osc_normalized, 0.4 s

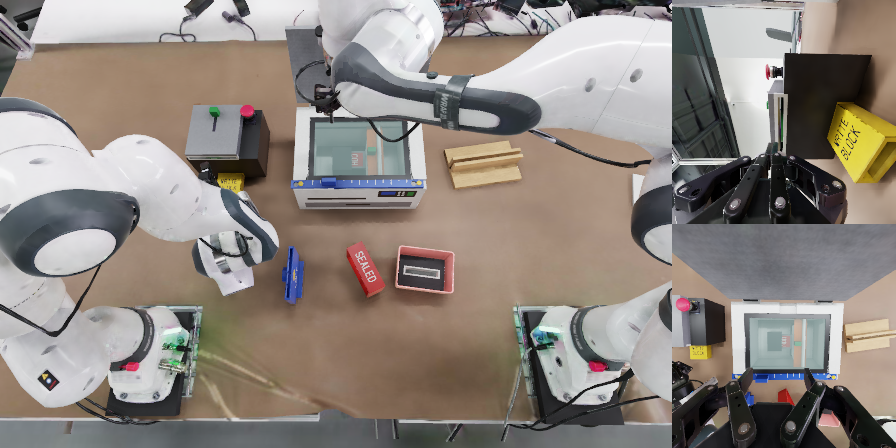R 448 13 299, 5 -3 -100, 0 -100 3, 79. L 426 402 127, 94 33 1, 1 0 -100, 1. Camera -14 35 938, 32 2 -95, 0 -100 -2

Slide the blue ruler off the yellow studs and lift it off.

[-0.197, 0.131, -0.156, 0.024, 0.039, 0.002, -0.87, 0.000, 0.000, 0.000, 0.000, 0.000, 0.000, 0.99]
